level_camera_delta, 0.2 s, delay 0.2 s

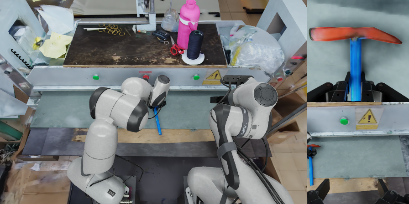R 317 759 456, 1 88 47, 100 1 -4, 88. L -10 1147 629, -15 99 1, 97 14 19, 21. Camera 1203, -2 86 51, 100 2 0

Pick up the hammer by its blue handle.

L497496496501500500479
